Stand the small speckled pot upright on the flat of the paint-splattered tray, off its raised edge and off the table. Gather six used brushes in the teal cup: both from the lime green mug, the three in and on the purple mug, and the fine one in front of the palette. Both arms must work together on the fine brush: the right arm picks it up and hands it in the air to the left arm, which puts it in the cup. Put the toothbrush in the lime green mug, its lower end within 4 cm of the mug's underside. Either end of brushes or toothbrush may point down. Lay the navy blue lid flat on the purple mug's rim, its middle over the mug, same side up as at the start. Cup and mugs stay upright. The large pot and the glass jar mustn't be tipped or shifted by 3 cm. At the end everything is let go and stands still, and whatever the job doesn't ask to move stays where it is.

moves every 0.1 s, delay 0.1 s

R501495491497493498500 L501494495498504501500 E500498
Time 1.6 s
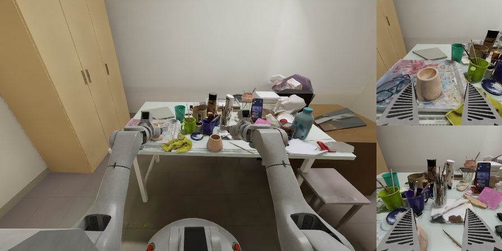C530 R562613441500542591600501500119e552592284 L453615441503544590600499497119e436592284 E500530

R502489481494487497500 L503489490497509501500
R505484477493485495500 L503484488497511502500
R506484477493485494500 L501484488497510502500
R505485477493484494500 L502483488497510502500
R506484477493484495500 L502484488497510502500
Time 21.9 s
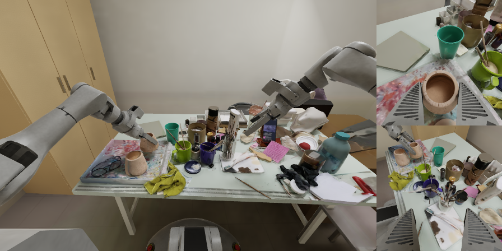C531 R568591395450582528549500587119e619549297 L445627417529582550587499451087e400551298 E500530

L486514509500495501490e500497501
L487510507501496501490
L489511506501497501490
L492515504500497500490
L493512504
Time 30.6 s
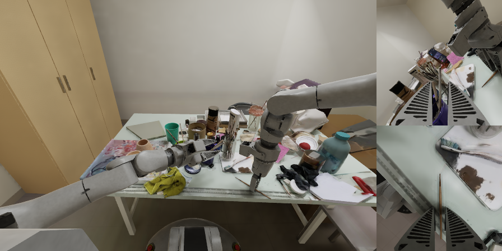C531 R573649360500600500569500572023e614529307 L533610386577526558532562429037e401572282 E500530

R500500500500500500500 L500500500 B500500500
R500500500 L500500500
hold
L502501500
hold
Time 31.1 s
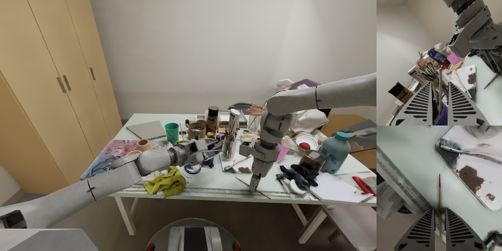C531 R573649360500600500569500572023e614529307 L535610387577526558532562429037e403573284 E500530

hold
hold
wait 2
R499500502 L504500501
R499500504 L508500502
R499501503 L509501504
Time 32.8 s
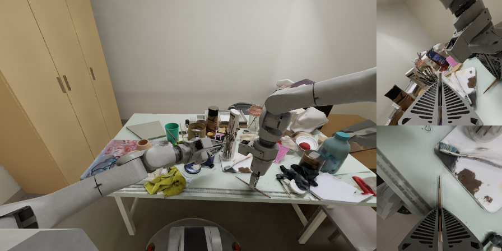C531 R573646361500600500569500572005e613525308 L540605386578527557532561428004e405573286 E500530

R499471500 L507453480
R498471501 L507451480
R498471500e500474498 L507450479
R498481500e500479499 L504469488
R496489506 L502488496e502502500
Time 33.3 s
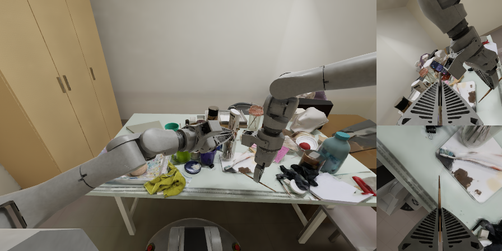C531 R573634361501600500569500572005e614518307 L543584377578527557532561428004e403570287 E500530

R497498501 L500498500e502504499
R497500499
R497500499 L499498501
R498500500 L499497501
L499497501
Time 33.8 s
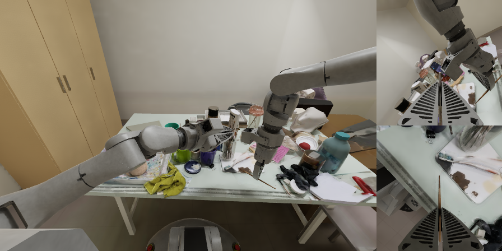C531 R573634361500600500569500572005e614516307 L543584376578527557532561427004e403570287 E500530

hold
hold
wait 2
R494495504503500502496 L491495511498496499497
R487490507505500504496 L481489521496492497497
R483486508505500505496 L478487524494491496497
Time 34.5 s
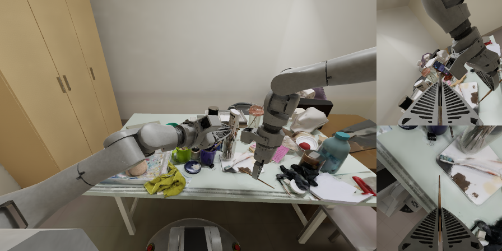C531 R570632362498600503569499572005e615515306 L539581381575527561537559428004e403570287 E500530

R489490506503500504496e503489495 L487493514496495497497
R489491506504500504496e504489495 L487493515496494497497
R484487508505500505496 L481491521494492497497
R483486509506500505496 L477488525494491496497
R491491506503500503496 L487491515496495497497
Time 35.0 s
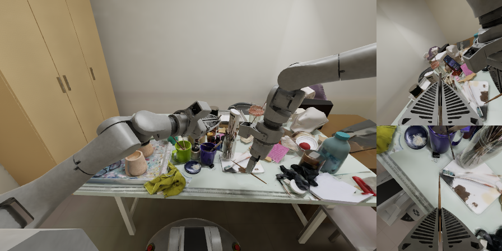C531 R564628365491599509569500573005e617512303 L530577390569529567548552429004e404571287 E500530

R489490506503500504496 L487493515496495497497
R486488508505501505496 L480491521495493497497
R483486509506501505496 L476489526494491496497
R489490506504500503496 L486492516496494497497
R489490506504500504496 L487492515496495498497
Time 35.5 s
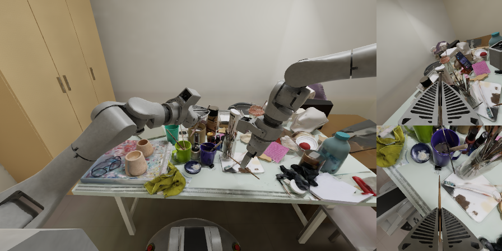C531 R558623368484597516569499572005e620512300 L520572400562531573559543432004e407571290 E500530

R486488508505500505496 L480491520495493497497
R484486510505500505496 L475488526495491496497
R490490507504500503496 L486493515497495497497
R490490506504500503496 L486493515497495497497
R486488507505500505496 L480492520495493497497
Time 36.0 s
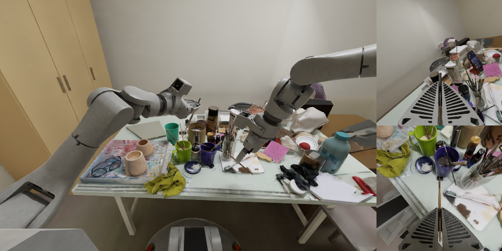C531 R552618371477595523569499572005e622513297 L510568409555533577569535436004e410571293 E500530

R483486509505501506496 L475490525494492496497
R490491506504501503496 L486492515496495497497
R490490506504500503496 L487495517497495498497
R486487507505500505496 L483496523495493497497e504489513
R484485509506500506496 L477493528495492496497e505487515
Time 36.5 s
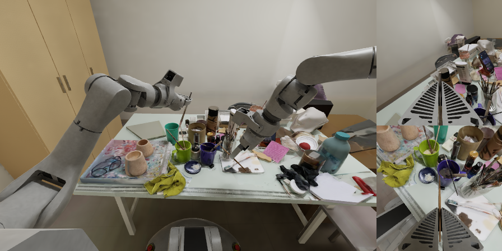C531 R545613374470591530569500572005e624514294 L500566419547537580577526442004e413569298 E500530

R485486509506500506496 L478494531495491496497
R485486509506500506496 L481498532495491496497
R485486509506501505496 L483499532495492496497
R485486508505501505496 L483501533495492497497e508484516
R484487506505500506496 L483503534495492497497e508482517
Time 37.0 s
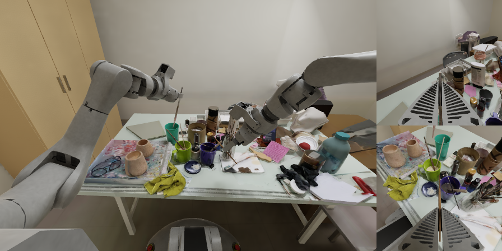C531 R539607377462585538569499572005e626516291 L491566433538542583586517452004e417565305 E500530

R484488506505500506496 L486503534495492497497
R490493504503500503496 L493500521497495497497
R490492505504500503496 L494504520498496498497
R486489507506500505496 L489511526497494497497
R486489506505501506496 L489511526497494498497
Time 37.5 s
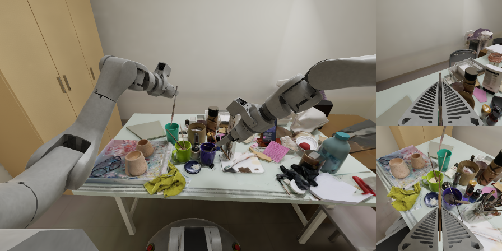C531 R531601380455577545569499572005e628518288 L483570448530547583592509462004e422559311 E500530

R486489506505501506496 L492518520498495498497e502491506
R484487508506500506496 L493526517498496498497e499495502
R487489506505500505496 L491524513498497499497
R488490506505501505496 L495526507
R487489506505501505496 L498531504
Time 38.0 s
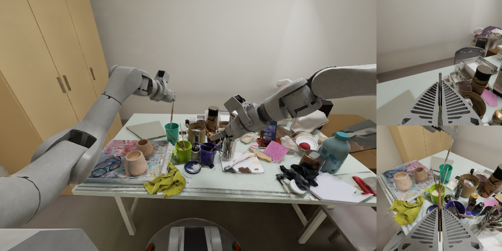C531 R524596383448569550570500572005e629521286 L480580455527549583594505467004e423557312 E500530

R486490505505500505496 L498537501
R491493504503500503496 L498525500
R494495503502501502496 L499521500
R494494504503501503496 L499520501
R492495502502500503496 L499521500
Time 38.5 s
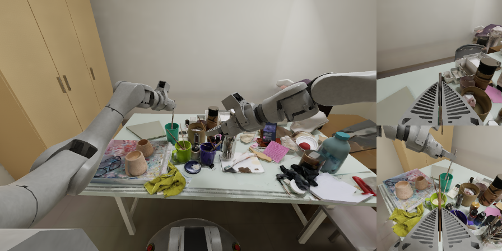C531 R519591386444562555570499571005e630522285 L480593455527549583594505467004e423561310 E500530

R495497502502500502496 L499516500
R495497502 L499513500
R496497501501500501496e500496500 L499511500
R497498501 L499510500
R498496502501500501496 L499509500
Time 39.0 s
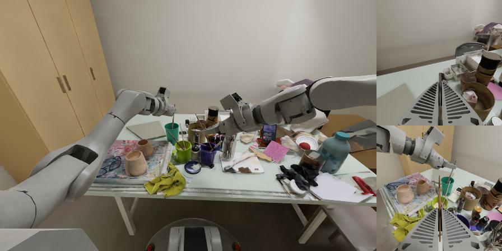C531 R517590386442559556570499572005e629523285 L480599455526549583594505467004e423563309 E500530

R498497502501501502496 L499508500
R498498502 L500508500
L500508500
R500502499 L500505500
R500502499 L500503500
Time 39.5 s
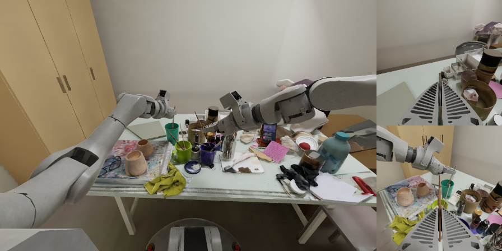C531 R516588387442557558570499571005e629522285 L480602455526549583594505467004e424564308 E500530

R500502499
R500502499
R500502499
hold
hold
hold
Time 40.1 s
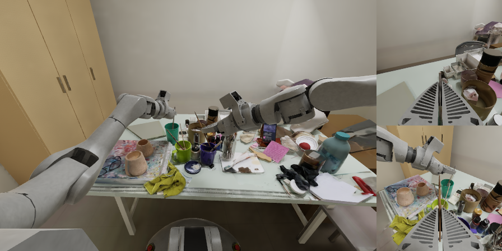C531 R516589387442558558570500571005e629522285 L480602455526549583594505467004e424564308 E500530

hold
L500500500500499500527
L500500500500499500527
L500499500500500500520
hold
hold
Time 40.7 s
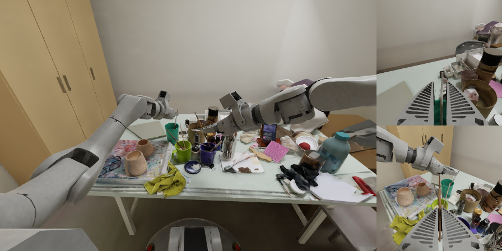C531 R516589387442558557570500571005e629522285 L480602455526549583594505467029e423565308 E500530

hold
hold
L498490487499501498500
L497481474499502497500
L499484467498503496500
L502489465496504495500
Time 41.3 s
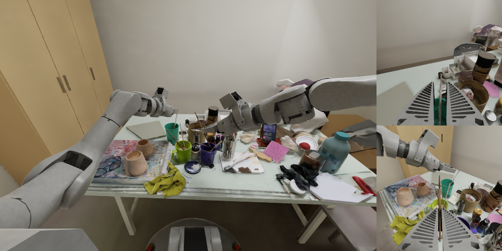C531 R516589387442558557570500571005e629523285 L479596449529548583594502465029e420566305 E500530

L502493472497504496500
L505493472497505495500
L508493467496506492500
L507492466495507492500
L508494465495507492505e482499486
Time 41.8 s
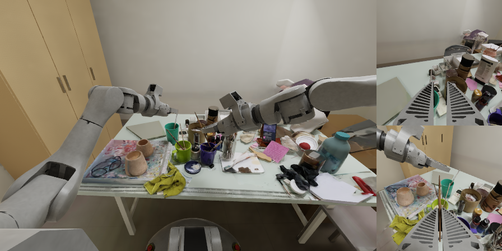C531 R516589387442558557570500571005e629523285 L481590434541549577590490458029e414570298 E500530

L508492465496507492505e481498485
L504493467496506493500
L507493465495507492500
L509492464495507492500
L509492465495507492500e482495484
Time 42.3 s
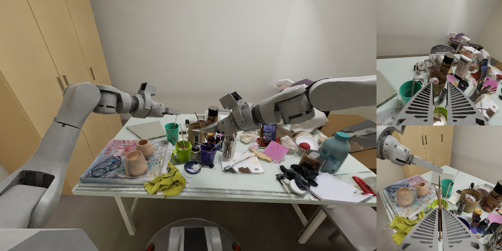C531 R516589387442558557570500571005e629523285 L485583416558546567581473448032e406570291 E500530

L510492464495508492500e479491484
L503492468496506492500
L506491469496506492500
L515494467495508491500e487495487
L519494471495508491500e486491490
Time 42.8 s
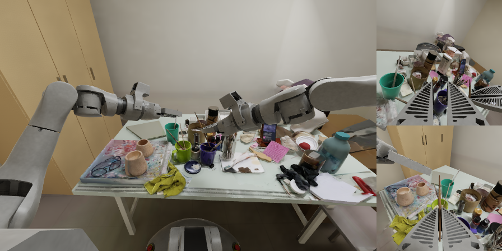C531 R516589387442558557570500571005e629523285 L490578400572541556570458442032e401569285 E500530

L513496479496505493500
L507498488498503496500
L510498492498503496500e491490497
L513498493498503496500e490486499
L509498496498502496500
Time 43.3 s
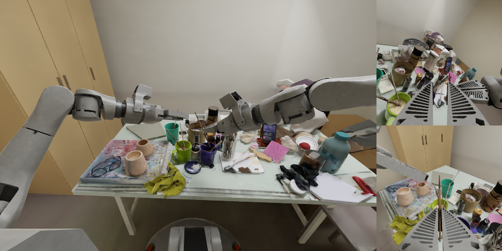C531 R516589387442558557570500571005e629523285 L498576392580536547559448438032e396566282 E500530

L509497496498502496500
L509497495498502497500e494489500
L509497495499502497500e492487500
L503497500500501498500
L505498498499502498500
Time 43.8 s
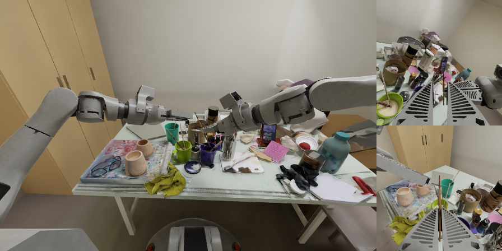C531 R516589387442558557570500571005e629523285 L502575390583533544555445438032e394561282 E500530

L506498497499502498500
L506498497499501498500e496493500
L505500497e496494499
hold
hold
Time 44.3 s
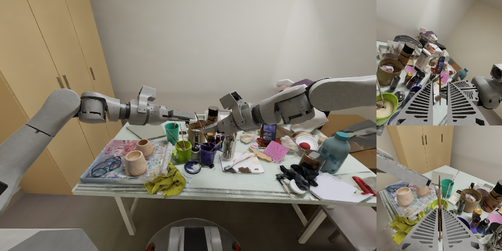C531 R516589387442558557570500571005e629523285 L504575389585532542553443437032e394560283 E500530

hold
L508502504
L514505507
L515504508
L508501506
L506501505
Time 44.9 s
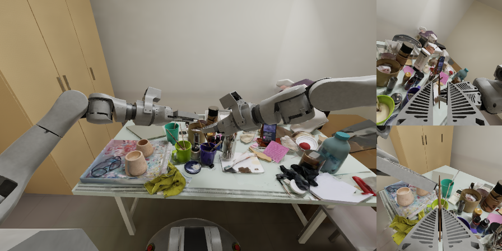C531 R516589387442558557570500571005e629523285 L509576390585532542552442437032e396561285 E500530

L507503506
L507503506
L506502505e501497504
L505502505e501497504
L504501505
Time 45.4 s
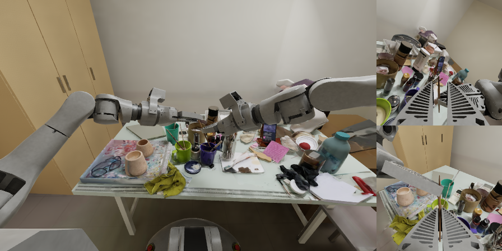C531 R516589387442558557570500571005e629523285 L512578392585532542553443437032e397561287 E500530

L505502504
L504502503
L501501503500500499468
L500501502500500500468
L501501501500500500487
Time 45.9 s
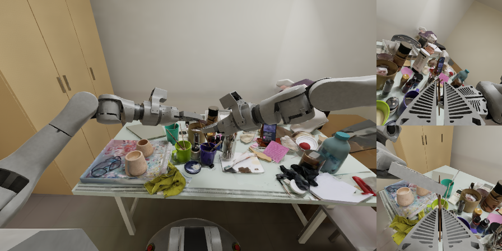C531 R516589387442558557570500571005e629523285 L513578393585532542552442437009e398561289 E500530

hold
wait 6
R500500500501499500526
R500500500501500500526
R500500500500500500519
hold
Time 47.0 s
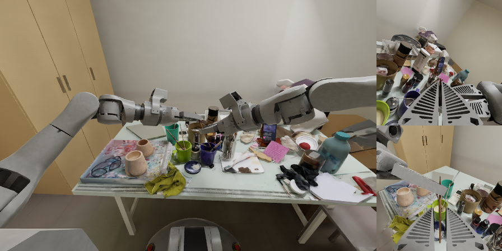C531 R516589387442557558570499571029e630523285 L513578393585532542552442437003e398561289 E500530

hold
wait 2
R507496497
R514491493500499499500
R519489492501498498500
R521490493501497497500
